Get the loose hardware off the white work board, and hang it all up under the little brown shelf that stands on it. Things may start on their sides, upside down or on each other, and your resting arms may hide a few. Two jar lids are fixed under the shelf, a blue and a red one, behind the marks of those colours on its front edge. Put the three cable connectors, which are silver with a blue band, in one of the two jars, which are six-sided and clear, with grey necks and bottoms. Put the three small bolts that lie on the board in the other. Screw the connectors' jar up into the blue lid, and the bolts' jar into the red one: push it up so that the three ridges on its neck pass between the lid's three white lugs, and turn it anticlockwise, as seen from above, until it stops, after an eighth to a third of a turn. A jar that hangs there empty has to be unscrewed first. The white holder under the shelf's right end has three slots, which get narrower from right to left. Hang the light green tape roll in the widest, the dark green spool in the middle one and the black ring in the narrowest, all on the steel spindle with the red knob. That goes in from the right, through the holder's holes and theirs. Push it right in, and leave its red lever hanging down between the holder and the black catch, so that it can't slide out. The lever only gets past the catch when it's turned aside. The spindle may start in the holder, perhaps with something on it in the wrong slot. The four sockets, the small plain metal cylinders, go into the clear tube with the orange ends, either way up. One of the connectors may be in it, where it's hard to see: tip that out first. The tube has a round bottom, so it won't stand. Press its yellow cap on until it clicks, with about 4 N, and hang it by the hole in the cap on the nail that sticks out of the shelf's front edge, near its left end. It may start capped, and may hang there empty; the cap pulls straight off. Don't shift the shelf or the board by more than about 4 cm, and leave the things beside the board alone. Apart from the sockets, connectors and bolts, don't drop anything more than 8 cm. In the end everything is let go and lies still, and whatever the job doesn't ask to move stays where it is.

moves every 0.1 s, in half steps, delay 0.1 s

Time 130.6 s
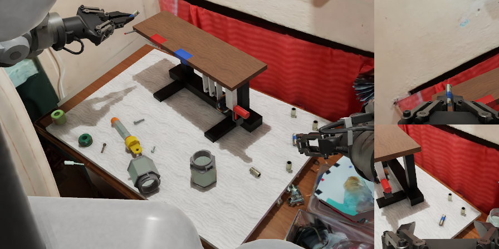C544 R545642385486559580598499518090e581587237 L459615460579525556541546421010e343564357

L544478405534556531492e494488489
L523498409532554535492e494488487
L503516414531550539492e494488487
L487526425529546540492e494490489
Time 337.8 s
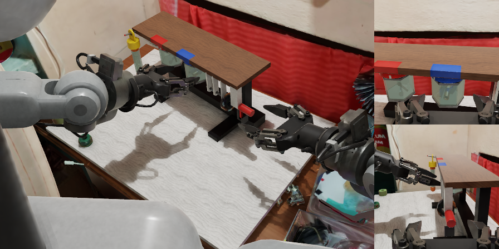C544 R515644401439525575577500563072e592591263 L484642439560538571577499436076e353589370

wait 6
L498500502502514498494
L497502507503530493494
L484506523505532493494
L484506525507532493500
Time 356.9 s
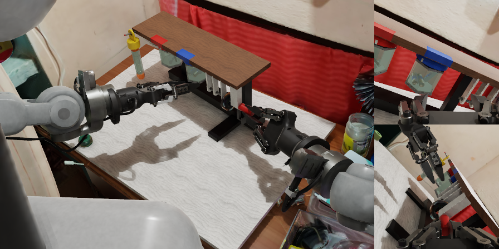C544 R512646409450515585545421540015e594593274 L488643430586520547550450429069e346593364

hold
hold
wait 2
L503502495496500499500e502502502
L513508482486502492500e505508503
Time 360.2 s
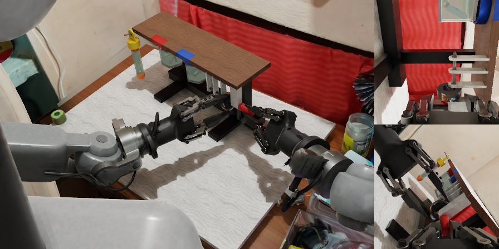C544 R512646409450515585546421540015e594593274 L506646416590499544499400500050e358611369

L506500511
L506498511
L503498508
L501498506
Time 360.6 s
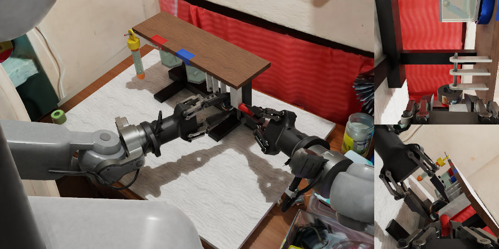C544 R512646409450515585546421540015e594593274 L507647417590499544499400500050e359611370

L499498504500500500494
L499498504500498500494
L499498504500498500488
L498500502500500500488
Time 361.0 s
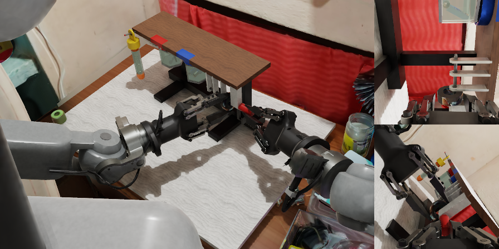C544 R512646409450515585546421540015e594593274 L507646418589499545499400500042e359611370

L500500500500500500488
L498500502500500500488
L498500502500500500494
L498500502500500500494
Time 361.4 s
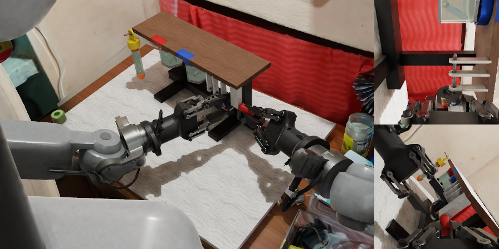C544 R512646409450515585546421540015e594593274 L507646417590499544499400500039e359611370

L498500502500500500494
L498500502500500500504
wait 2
R507500491
R513500483
R517500481
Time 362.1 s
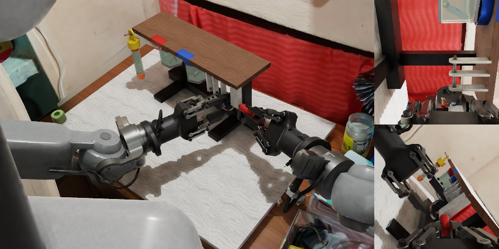C544 R513646407450515585545420540015e593594271 L507646418590499544499400501039e359611370

R517500481
R519500480
R519500480
R519500480
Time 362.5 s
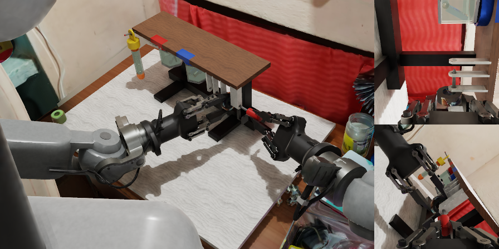C544 R517646404450515585545420540015e592596264 L507646418590499544499400500039e359611370

R519500480
R519500480
R517500481
R517500481
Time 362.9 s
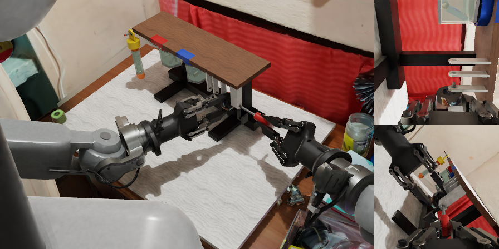C544 R520646400450515585545420540015e589598256 L507646418590499544499400500039e359611370

R519500479
R517500481
R513500483
R512498488
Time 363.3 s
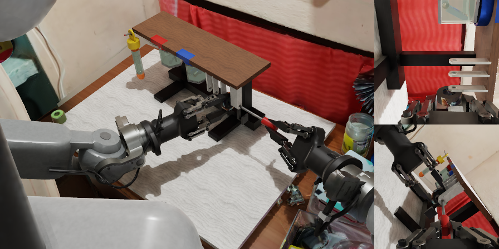C544 R523646397450515585545421540015e587600251 L507646418590499544499400500039e359611370

R507498493
R505500493
R507500491
R510500488
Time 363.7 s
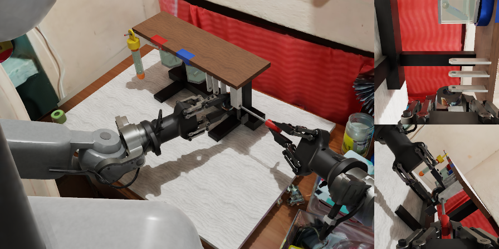C544 R525646395450515585546421540015e586600248 L507646418590499544499400500039e359611370

R508498490
R505500495
hold
hold
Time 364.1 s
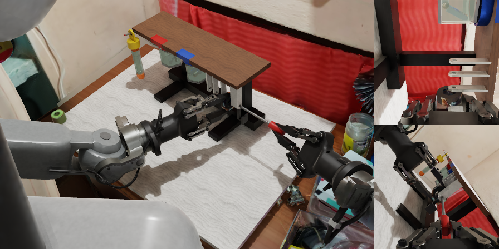C544 R526646394450515585546421540015e585600246 L507646418590499544499400500039e359611370

hold
L495502495
L488502488
L485500482
L486498480
L489498482
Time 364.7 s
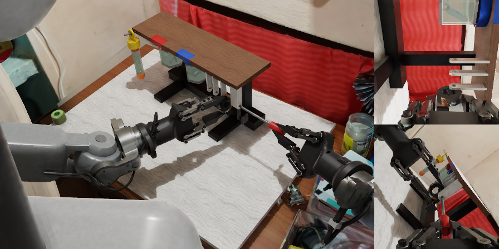C544 R526646394450515585546421540015e585600246 L504647416589500545499400501039e357611369

L489500484
L492500487
L496500490
L498498490
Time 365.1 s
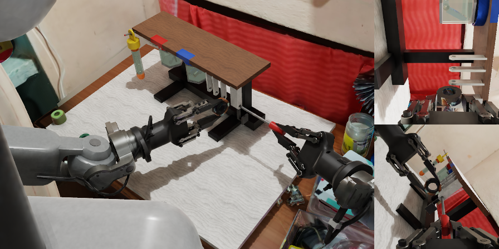C544 R526646394450515585546421540015e585600246 L502647414589500545499400501039e354610367

L496498490
L494500489
L492500489
L496500490e498488502
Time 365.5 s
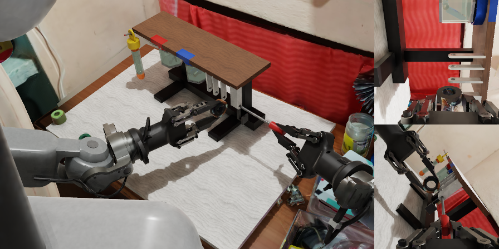C544 R526646394450515585546421540015e585600246 L501647413589499545499400501039e354610367

L499500494e503490504
L503498495
L503498495
L503498495
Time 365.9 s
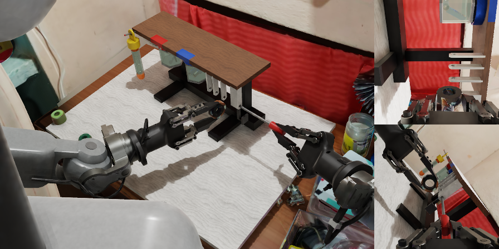C544 R526646394450515585546421540015e585600246 L500647412589499545499400500039e353609367

L504498497
hold
hold
hold
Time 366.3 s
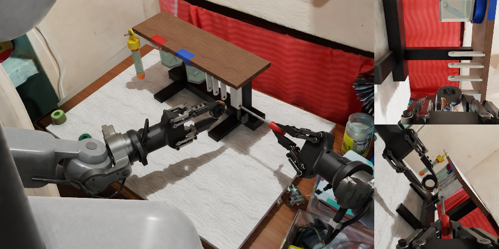C544 R526646394450515585546421540015e585600246 L501646412590499544499400501039e353609367

L500502498502500502500e500498500
L499506496507502505500e498496500
L500512490512504510500e498494500
L498518490517506515500e498490500
L496520489523508518500e496486501
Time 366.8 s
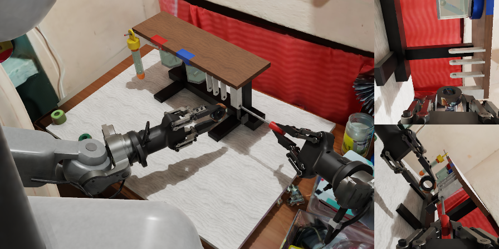C544 R526646394450515585546421540015e585600246 L501649410591502542506400492039e353608367

L492526489528508520500e496484501
L488532492532508523500e496484503
L484536493537508526500e496482501
L481536495539510528500e496480501
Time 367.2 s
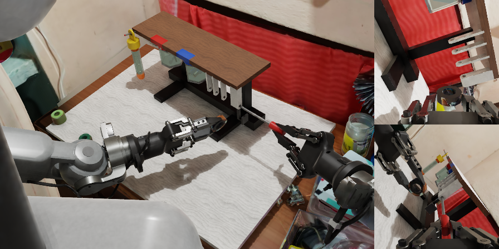C544 R526646394450515585546421540015e585600246 L500653407593507537518406471039e353605368

L477538498541510527500e496478501
L474536502545510527500e496478501
L472536503546510529500e496478501
L471534507545508527500e496478501
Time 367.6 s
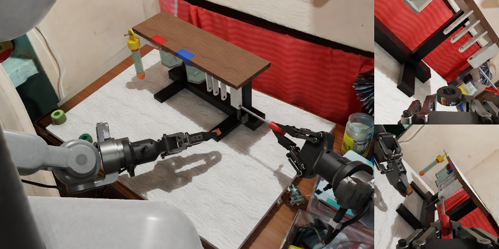C544 R526646394450515585546421540015e585600246 L495662406593516533534429438039e352600368

L471528509545510525500e496478501
L469526509545510523500e496478499
L468518514544510521500e496478499
L471518509540510519500e496480499
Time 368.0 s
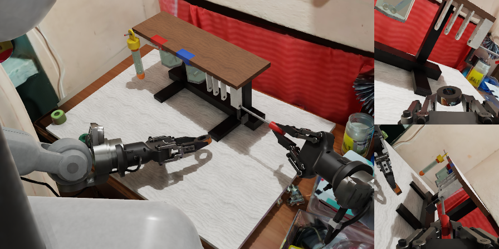C544 R526646394450515585546421540015e585600246 L490667407593520531537460416039e351595368

L473512511537510516500e496482499
L475510508535510514500e496484499
L477508508531508513500e496484499
L481506505526508510500e498486498
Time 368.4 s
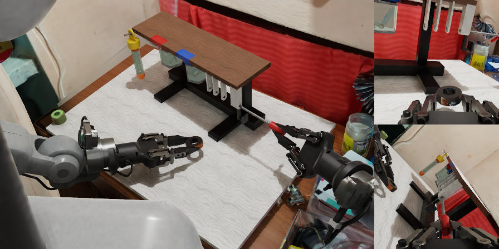C544 R526646394450515585546421540015e585600246 L485669408593522530533487406039e351592368

L484504503521506506500e498490498
L487504504515504505500e498494498
L492502501509502505500e498496498
L496502503e500498500
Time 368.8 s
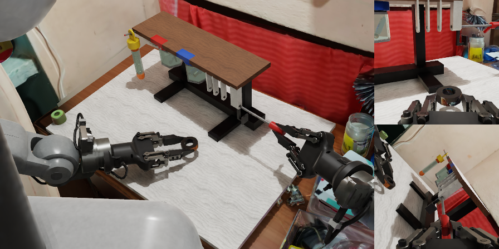C544 R526646394450515585546421540015e585600246 L483670408593523529530500405039e350590368

hold
hold
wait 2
L500508498
L500516498
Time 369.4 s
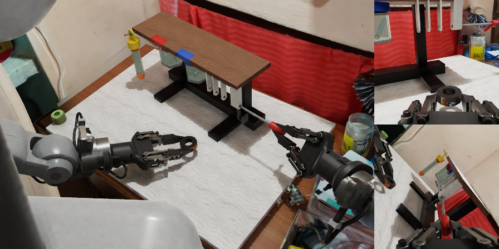C544 R526646394450515585546421540015e585600246 L483670408593523529530501405039e351590368

L498518500
L498516502
L498514502
L498514500e497518496
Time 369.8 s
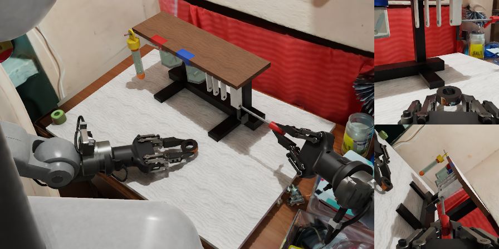C544 R526646394450515585546421540015e585600246 L483673408593523529530500405039e351592368

L498512502e495516497
L499510504
L499508504
L500506500
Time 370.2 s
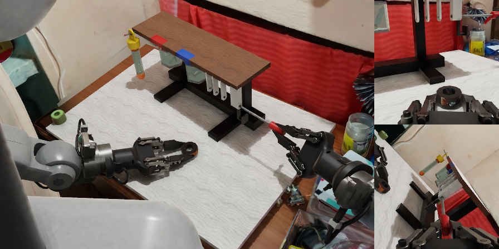C544 R526646394450515585546421540015e585600246 L483675408593523529530500405039e351594368

hold
hold
hold
L500500502500500500515
L500500502500500500515
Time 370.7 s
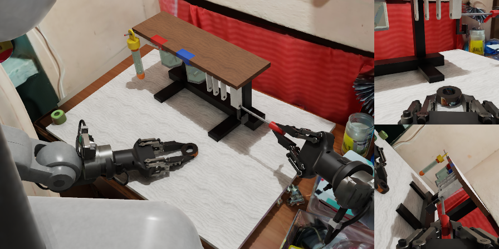C544 R526646394450515585546421540015e585600246 L483675408593523529530500405041e351594368

L500500502500500500511
hold
hold
hold
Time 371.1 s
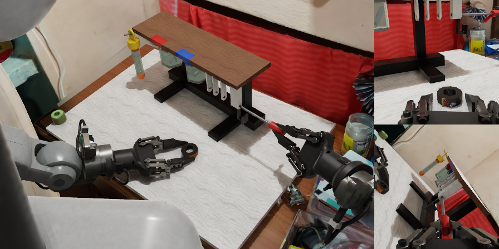C544 R526646394450515585546421540015e585600246 L483675408593523529530501405053e349594367

L479494496e482494487
L444480483e451482464
L436476481e444480457
L467486487e472490477
L497496492
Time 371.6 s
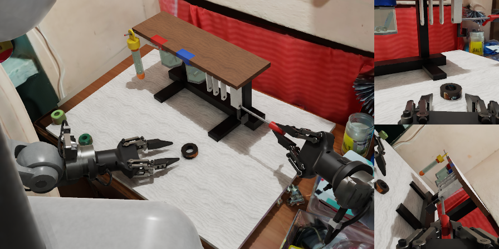C544 R526646394450515585546421540015e585600246 L474672406593523530530500405053e344592362

L501500496
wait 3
L492500512498496500500e495498495
L464498549497482505500e480496481
L425492594494464511500e461494462
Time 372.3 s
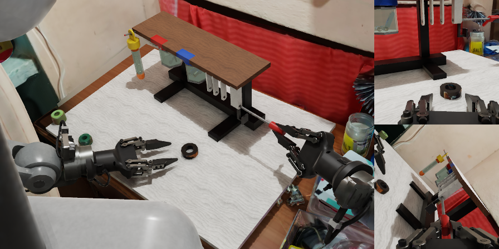C544 R526646394450515585546421540015e585600246 L471673409591525534535499406053e340591359

L385484623490448514500e445490442
L352476629489440516500e439490427
L323476616487438517500e435492416
L307470592484438515500e440494409
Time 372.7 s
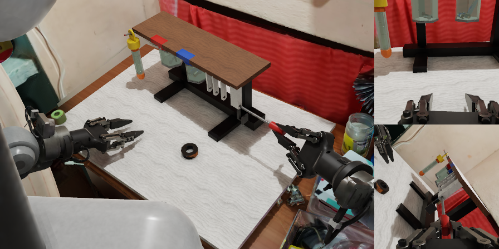C544 R526646394450515585546421540015e585600246 L440671435565541564570498429053e330590346

L306472562482442513500e445498408
L321472533482450511500e454500413
L348474512483458509500e466502423
L388478499489470508500e477504439
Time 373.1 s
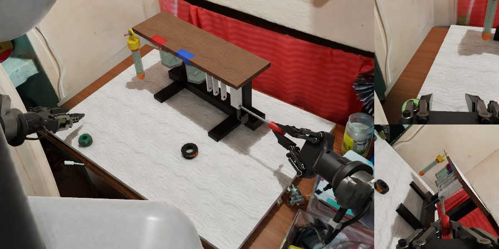C544 R526646394450515585546421540015e585600246 L401668444533556576592499461053e320590330

L437484497494484503500e488504464
L479490498498494500500e495502485
L496494501
hold
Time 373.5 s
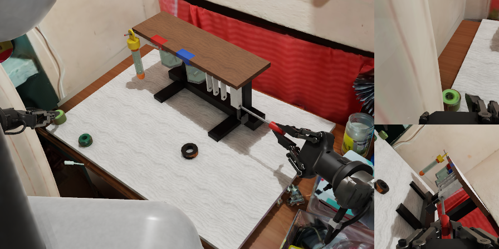C544 R526646394450515585546421540015e585600246 L393666443526558577595500468053e318590323

hold
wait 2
L503510504
L505520507
L504526510
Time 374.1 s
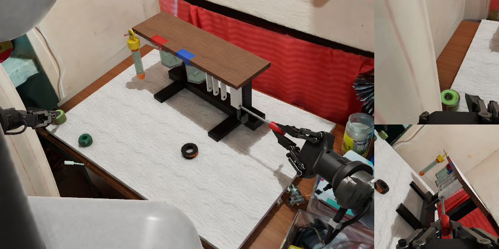C544 R526646394450515585546421540015e585600246 L394667444527558577595499468053e318590325

L501528508
L502526510
L502528510
L502528510
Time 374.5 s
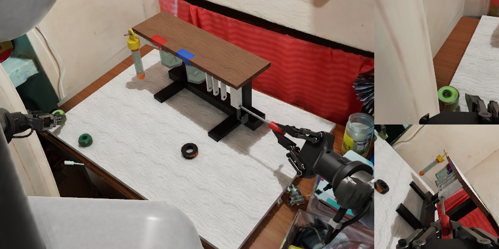C544 R526646394450515585546421540015e585600246 L395672446527558577595499468053e320591329

L501528508
L501516506
L498508502
hold
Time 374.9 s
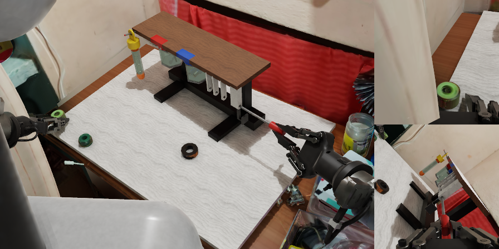C544 R526646394450515585546421540015e585600246 L396676447527558577595499468053e321591331

L498502500500500500494
L498500502500500500494
L498500502500500500488
L498500500500500500488
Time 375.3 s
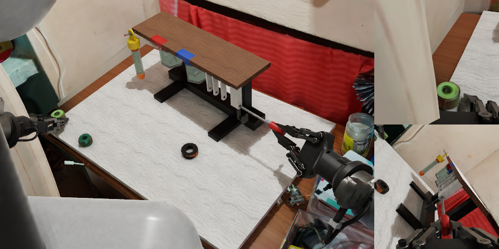C544 R526646394450515585546421540015e585600246 L396676447527558577595499468045e321591331

L498500500500500500488
L498500500500500500488
L498500500500500500488
L498500502500498500489
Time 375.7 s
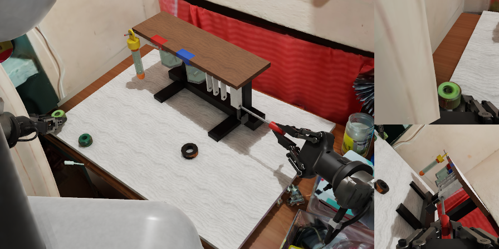C544 R526646394450515585546421540015e585600246 L396676447527558577595499468036e321591331

L498500502500498500494
L500500500500500500494
L500480500500500500494
L500460500500500500504
